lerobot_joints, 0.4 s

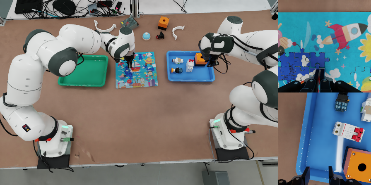R joints -36 -24 52 -157 30 137 -107, 370 -449 152, 0 0 -100, 99 14 0, 36. L joints -47 40 1 -102 -1 142 -136, 460 62 19, 0 0 -100, 100 2 0, 6. Camera -233 9 1076, 41 0 -91, -4 -100 -1
{"right_j1.pos": -36.4, "right_j2.pos": -24.1, "right_j3.pos": 52.1, "right_j4.pos": -157.1, "right_j5.pos": 29.7, "right_j6.pos": 137.4, "right_j7.pos": -107.1, "right_grip.pos": 40, "left_j1.pos": -46.7, "left_j2.pos": 40.2, "left_j3.pos": 0.8, "left_j4.pos": -102.0, "left_j5.pos": -1.3, "left_j6.pos": 141.7, "left_j7.pos": -136.3, "left_grip.pos": 6}

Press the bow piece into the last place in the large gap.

{"right_j1.pos": -36.4, "right_j2.pos": -24.1, "right_j3.pos": 52.1, "right_j4.pos": -157.1, "right_j5.pos": 29.7, "right_j6.pos": 137.4, "right_j7.pos": -107.1, "right_grip.pos": 40, "left_j1.pos": -46.6, "left_j2.pos": 39.5, "left_j3.pos": 1.1, "left_j4.pos": -103.5, "left_j5.pos": -1.6, "left_j6.pos": 142.6, "left_j7.pos": -137.2, "left_grip.pos": 21}
